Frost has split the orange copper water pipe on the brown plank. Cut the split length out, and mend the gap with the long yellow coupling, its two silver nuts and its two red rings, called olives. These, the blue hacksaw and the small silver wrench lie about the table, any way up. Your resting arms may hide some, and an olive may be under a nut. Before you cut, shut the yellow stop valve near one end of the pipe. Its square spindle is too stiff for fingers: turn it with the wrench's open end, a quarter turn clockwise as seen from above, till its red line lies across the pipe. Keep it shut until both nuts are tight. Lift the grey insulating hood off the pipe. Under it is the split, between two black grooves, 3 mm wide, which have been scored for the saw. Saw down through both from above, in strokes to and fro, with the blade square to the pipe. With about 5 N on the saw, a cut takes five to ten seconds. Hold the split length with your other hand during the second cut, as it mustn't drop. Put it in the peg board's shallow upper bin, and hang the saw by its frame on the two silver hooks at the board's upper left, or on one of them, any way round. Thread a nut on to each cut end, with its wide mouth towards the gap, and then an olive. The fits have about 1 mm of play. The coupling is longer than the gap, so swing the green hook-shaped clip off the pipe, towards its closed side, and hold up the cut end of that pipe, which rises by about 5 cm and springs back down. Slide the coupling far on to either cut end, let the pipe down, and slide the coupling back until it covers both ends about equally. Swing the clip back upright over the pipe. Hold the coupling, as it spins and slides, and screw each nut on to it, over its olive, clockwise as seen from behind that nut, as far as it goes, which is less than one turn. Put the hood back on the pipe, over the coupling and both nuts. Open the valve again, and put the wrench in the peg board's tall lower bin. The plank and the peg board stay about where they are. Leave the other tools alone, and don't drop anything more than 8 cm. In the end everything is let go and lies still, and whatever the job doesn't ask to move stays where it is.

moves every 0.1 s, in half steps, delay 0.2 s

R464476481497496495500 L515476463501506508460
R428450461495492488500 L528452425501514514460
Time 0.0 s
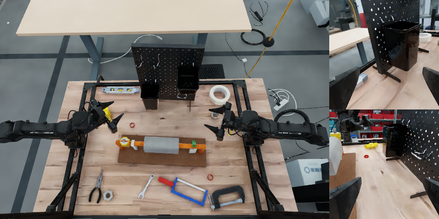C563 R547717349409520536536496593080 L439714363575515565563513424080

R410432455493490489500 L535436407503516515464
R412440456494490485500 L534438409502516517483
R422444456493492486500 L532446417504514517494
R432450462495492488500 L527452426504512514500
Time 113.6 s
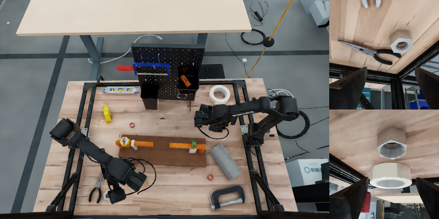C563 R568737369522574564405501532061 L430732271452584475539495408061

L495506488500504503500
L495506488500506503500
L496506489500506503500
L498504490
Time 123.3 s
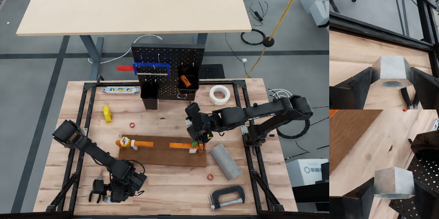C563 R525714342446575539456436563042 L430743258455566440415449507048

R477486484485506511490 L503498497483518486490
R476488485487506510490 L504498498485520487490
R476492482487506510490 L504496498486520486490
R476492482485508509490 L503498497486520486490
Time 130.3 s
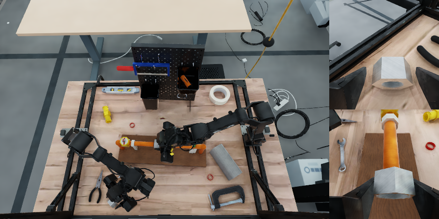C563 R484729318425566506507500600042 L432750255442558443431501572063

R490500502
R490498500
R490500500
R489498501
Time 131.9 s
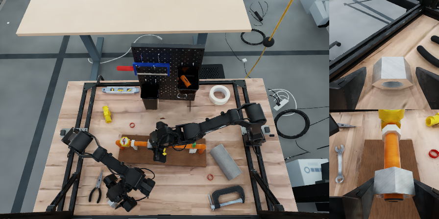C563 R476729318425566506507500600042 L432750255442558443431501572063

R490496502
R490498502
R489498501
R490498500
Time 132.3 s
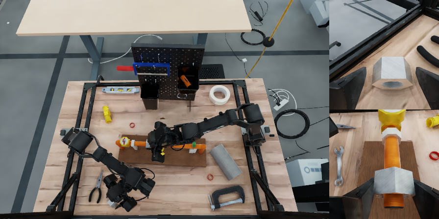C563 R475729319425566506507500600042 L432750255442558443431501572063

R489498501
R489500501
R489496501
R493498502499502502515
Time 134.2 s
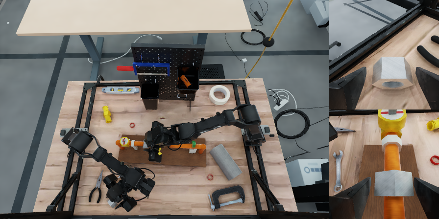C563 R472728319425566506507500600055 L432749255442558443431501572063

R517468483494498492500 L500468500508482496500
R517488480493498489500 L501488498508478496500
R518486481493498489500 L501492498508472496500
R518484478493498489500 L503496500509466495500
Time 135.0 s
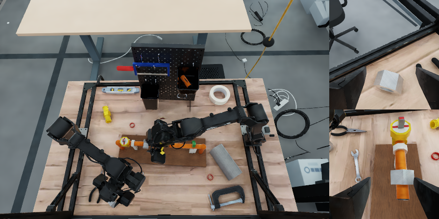C563 R478714313433574500506506600055 L432737255464567435412498547063

R522494479493498489494 L501498498503460505500
R522498479495498488500 L504496498503460505500
R524498481493498489500 L503496500502458507500
R524500481493500489500 L503498500501458508500
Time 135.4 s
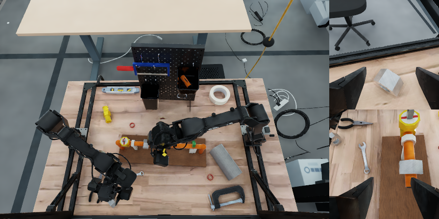C563 R482713309439579495505510599047 L433737254482569429402495520063

R524504481495500488500 L500500500498460512500
R525504479495498488500 L500498500498460512500
R525506482493498486500 L502498501500460513500
R524506483493498486500 L503498500500460513500
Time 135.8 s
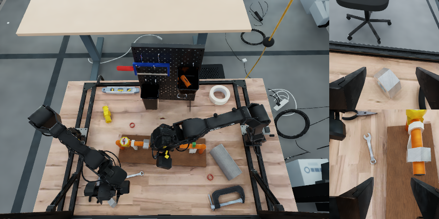C563 R487713305445583492506513599047 L433737254499569427401490492063

R526508485495500488500 L503498500499462514500
R525508482495500488500 L502498501500462516500
R525508482495498488500 L500500503500462516500
R525506482495498488500 L500500500500462516500
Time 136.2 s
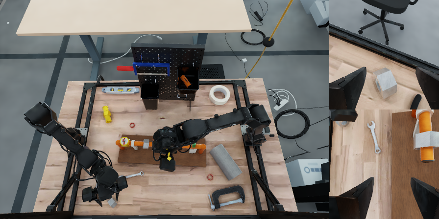C563 R492714302452587488506517598047 L434736254513569429408482465063

R525508482495500488500 L500498500499462517500
R525506482495500488500 L501496498499460517500
R524506483495500488500 L502498501502462517500
R524506483495500488500 L500500503503462518500
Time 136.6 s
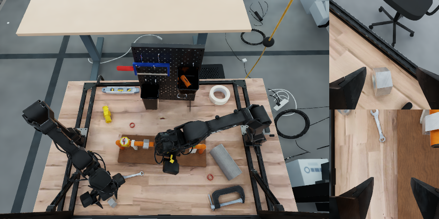C563 R497715298460590485508520598047 L434736254524571434423473442063

R525506482495500488500 L502498501502462517500
R524506483496500486500 L502500501503462515500
R524508483496500486500 L502498501504462517500
R525506482496500486500 L502500501504462517500
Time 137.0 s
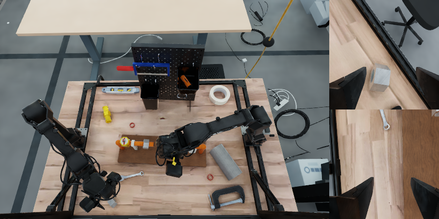C563 R502716295468593482510523597047 L434736255532576443445466424063

R525506482496500486500 L500500500506462515500
R524506483496500486500 L502500501506462515500
R527508483496500486500 L500500503509460515500
R527508483497500487500 L500500503510460513500
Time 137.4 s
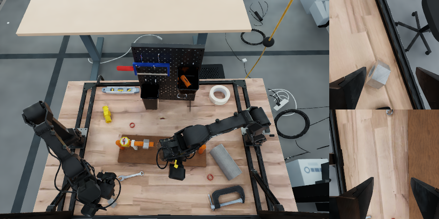C563 R507717292477595479512524596047 L434736255538581456470465411063

R525506482497500487500 L502498501508462512500
R527508483496500486500 L499500502508462512500
R526506485496500486500 L500500503512462510500
R525506482499500486500 L500498503512462510500
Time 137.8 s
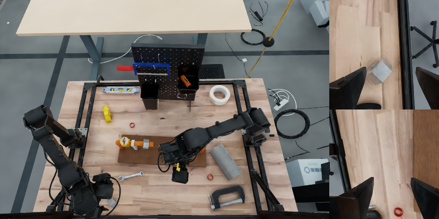C563 R512718288485596477514525596047 L434736255540587472498470405063

R527506483499500486500 L500500503514460509500
R527508486497500487500 L500498503513460506500
R527508489497500487500 L500498503515462504500
R527508489499500486500 L497500503517462504500
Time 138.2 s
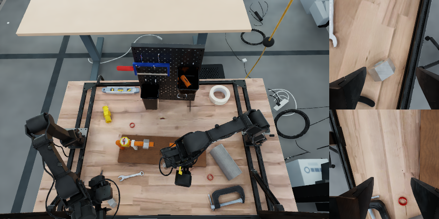C563 R517719285494597475516525595047 L434736256540591491526479406063

R529508490499500486500 L500498503517462501500
R528508492499500486500 L499498504518462500500
R531510494500500484500 L500498503518464497500
R531510497500500484500 L497498503521464497500
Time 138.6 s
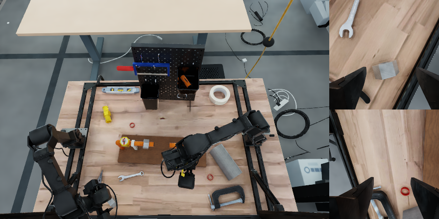C563 R522721283502597474519525595047 L434735256539591513550491414063

R525508498499500489500 L499500504517472496500
R518506497499500492500 L499498504514480496500
R521508499500500490500 L502498501507490498500
R528508500500500487500
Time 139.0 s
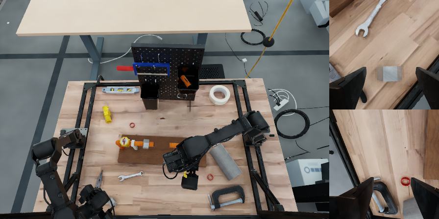C563 R527722282511596474521524595047 L434735257537587532567499426063

R532510503501500486500
R530508501501500486500
R530508501501500486500
R528510500500500487500
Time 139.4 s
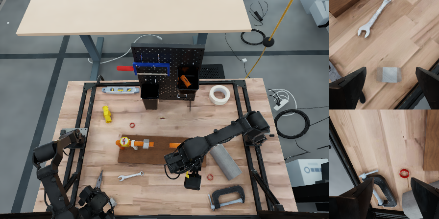C563 R533723282519595474523521595047 L434735257536586535570499428063

R530512501501500486500
R530510501501500486500
R531508500501500486500
R530510501503500487500
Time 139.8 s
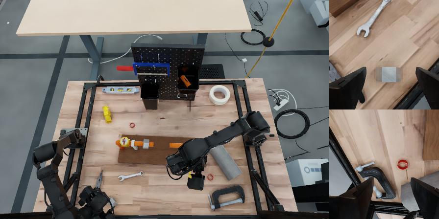C563 R538725282527593475525519595047 L434735257536586535570499428063

R530508501503500487500
R530508501503500487500
R529514503504500485500
R526514503504500485500
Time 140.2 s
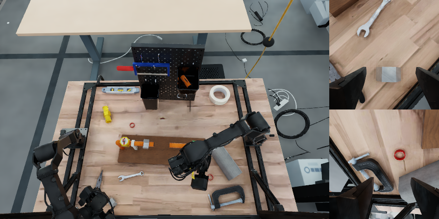C563 R544726283535590476526515595047 L434735257536586535570499428063

R527516502504500485500
R523514501502500488500
R517514501503500490500
R517510501503500490500
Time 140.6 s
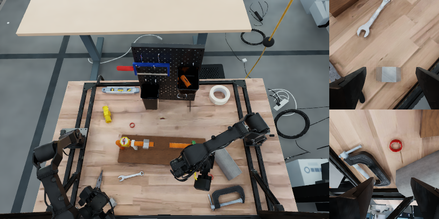C563 R549729283544587478527510596047 L434735257536586535570499428063

R511506499
R506508499501500496500
R506512499502500494500
R504516501502500494500
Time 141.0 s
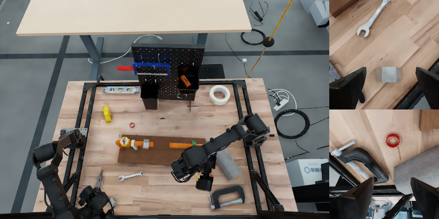C563 R552731283548585480527507596047 L434735257536586535570499428063

R504514501502500494500
R506512499502498494500
R503510500
R504508498501500496500
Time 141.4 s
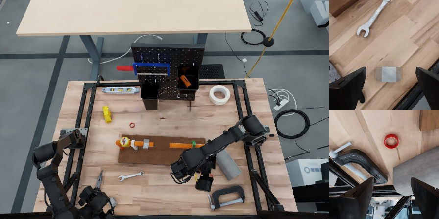C563 R553733283552584481527505596047 L434735257536586535570499428063

R502506501
R502508501503500497500
R503508500502500494500
R500508500
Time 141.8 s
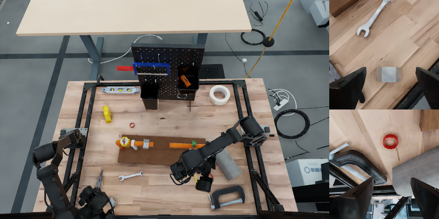C563 R553735283554582482527503596047 L434735257536586535570499428063

R500510500503498497500
R500510500503498497500
R500510500503500497500
R502508501501500496500
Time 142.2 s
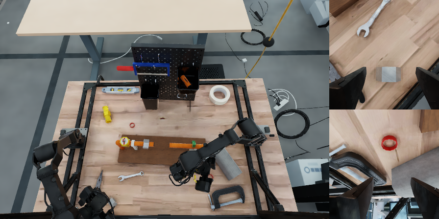C563 R553736283556581484527501596047 L434735257536586535570499428063

R501508498501500496500
R500508500
R500504500
hold
